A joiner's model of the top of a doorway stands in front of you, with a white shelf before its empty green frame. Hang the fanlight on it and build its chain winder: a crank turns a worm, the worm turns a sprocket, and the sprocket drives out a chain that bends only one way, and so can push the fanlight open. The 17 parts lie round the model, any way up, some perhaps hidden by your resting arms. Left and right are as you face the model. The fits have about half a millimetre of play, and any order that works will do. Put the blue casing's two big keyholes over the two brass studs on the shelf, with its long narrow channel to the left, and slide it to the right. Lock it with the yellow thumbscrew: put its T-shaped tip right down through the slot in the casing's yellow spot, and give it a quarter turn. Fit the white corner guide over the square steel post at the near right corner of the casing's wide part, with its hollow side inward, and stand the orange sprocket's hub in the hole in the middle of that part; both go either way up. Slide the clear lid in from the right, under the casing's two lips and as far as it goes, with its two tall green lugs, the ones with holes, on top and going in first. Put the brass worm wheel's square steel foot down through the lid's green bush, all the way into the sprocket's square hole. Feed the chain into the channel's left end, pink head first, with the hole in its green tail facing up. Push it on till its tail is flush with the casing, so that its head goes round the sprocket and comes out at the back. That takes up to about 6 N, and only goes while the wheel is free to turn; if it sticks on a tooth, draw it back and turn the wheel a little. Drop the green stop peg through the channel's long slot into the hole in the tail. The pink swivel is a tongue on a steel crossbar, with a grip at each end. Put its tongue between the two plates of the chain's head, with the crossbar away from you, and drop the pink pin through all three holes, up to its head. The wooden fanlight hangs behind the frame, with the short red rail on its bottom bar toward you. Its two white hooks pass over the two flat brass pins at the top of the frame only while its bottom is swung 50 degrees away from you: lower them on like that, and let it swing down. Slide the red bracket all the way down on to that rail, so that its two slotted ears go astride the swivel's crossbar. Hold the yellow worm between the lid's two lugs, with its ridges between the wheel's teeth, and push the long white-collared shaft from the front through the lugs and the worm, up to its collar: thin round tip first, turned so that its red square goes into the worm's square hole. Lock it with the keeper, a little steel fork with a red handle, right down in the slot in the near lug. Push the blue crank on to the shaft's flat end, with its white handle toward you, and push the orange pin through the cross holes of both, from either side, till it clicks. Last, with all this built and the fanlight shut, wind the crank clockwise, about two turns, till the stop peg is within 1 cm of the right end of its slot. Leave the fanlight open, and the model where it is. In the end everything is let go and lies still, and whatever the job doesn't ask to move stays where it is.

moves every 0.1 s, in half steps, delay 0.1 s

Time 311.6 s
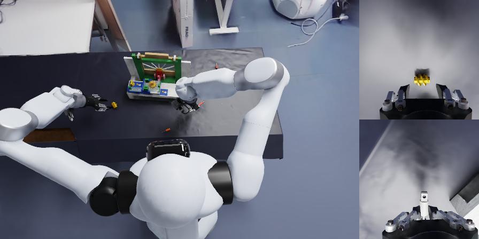C570 R516781369515598512438500578016e569648342 L395778375539587531441498581053e369647293

hold
L500500498496484502500
L502500496492470503500
L510496497492466503500
L512498497492464503500
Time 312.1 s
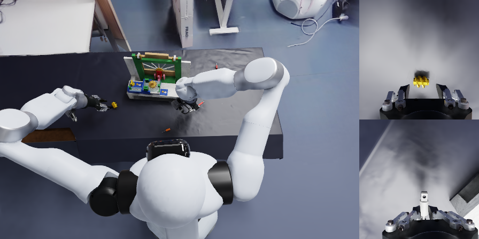C570 R516781369515598512438500578016e569648342 L395779375533589532430500571053e369646292

L513498495494464503500
L514496497496464502500
L516494497496464502500
L516496497496464502500
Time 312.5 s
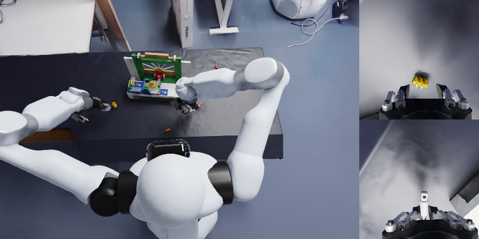C570 R516781369515598512438500578016e569648342 L396779375519592536411500545053e369644289

L518496500498464502496
L516496497500464502500
L518496498500466500495
L518496498500464500500
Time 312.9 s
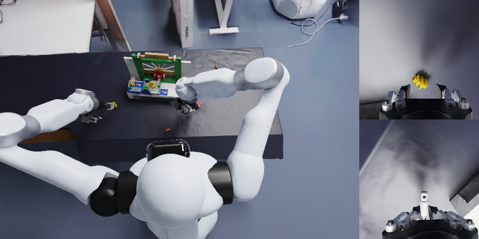C570 R516781369515598512438500578016e569648342 L398778375507592538402499519049e369644289

L516498497502464502500
L518500496502464502500
L516500495504464500500
L516498497506466501500
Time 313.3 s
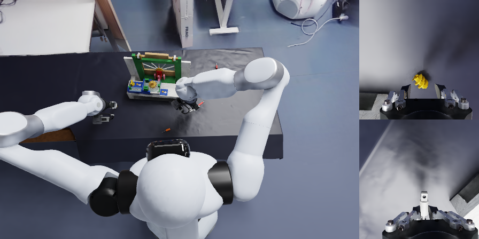C570 R516781369515598512438500578016e569648342 L399778375495592540400497494048e369644290

L516500495506464501500
L516500497506464501500
L516500497508466501500
L514500499508466501500
